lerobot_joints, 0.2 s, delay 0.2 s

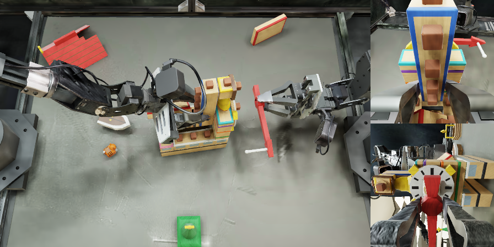R joints -47 14 73 125 88 91, 82 -153 128, -15 99 -1, 2 0 -100, 26. L joints 4 5 40 -13 -18 12, 58 -23 140, 14 -89 -44, -99 -15 0, 31. Camera -267 12 839, 38 0 -92, 1 -100 0
{"right_j1.pos": -46.5, "right_j2.pos": 14.3, "right_j3.pos": 73.3, "right_j4.pos": 124.7, "right_j5.pos": 87.6, "right_j6.pos": 91.4, "right_grip.pos": 48, "left_j1.pos": 3.6, "left_j2.pos": 5.2, "left_j3.pos": 39.5, "left_j4.pos": -12.5, "left_j5.pos": -18.4, "left_j6.pos": 11.9, "left_grip.pos": 57}

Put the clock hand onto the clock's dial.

{"right_j1.pos": -42.8, "right_j2.pos": 14.4, "right_j3.pos": 72.3, "right_j4.pos": 127.8, "right_j5.pos": 87.2, "right_j6.pos": 92.3, "right_grip.pos": 0, "left_j1.pos": 3.6, "left_j2.pos": 5.2, "left_j3.pos": 39.5, "left_j4.pos": -12.5, "left_j5.pos": -18.4, "left_j6.pos": 11.9, "left_grip.pos": 0}
